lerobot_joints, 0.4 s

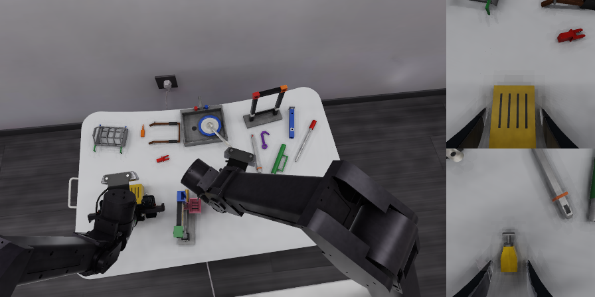R joints 48 125 71 -27 22 71, 308 -51 17, 32 -15 -94, -42 -91 0, 37. L joints -26 108 26 30 -16 -20, 315 198 20, 61 -1 -80, -1 -100 0, 57. Camera 135 -7 743, 37 -5 -93, -13 -99 0
{"right_j1.pos": 48.0, "right_j2.pos": 125.0, "right_j3.pos": 71.4, "right_j4.pos": -27.2, "right_j5.pos": 22.1, "right_j6.pos": 70.9, "right_grip.pos": 42, "left_j1.pos": -25.8, "left_j2.pos": 108.0, "left_j3.pos": 25.8, "left_j4.pos": 29.8, "left_j5.pos": -16.1, "left_j6.pos": -19.9, "left_grip.pos": 65}

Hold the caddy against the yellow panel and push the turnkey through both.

{"right_j1.pos": 47.9, "right_j2.pos": 125.0, "right_j3.pos": 71.1, "right_j4.pos": -26.6, "right_j5.pos": 21.5, "right_j6.pos": 70.2, "right_grip.pos": 0, "left_j1.pos": -25.8, "left_j2.pos": 108.2, "left_j3.pos": 25.9, "left_j4.pos": 30.0, "left_j5.pos": -16.0, "left_j6.pos": -19.9, "left_grip.pos": 66}
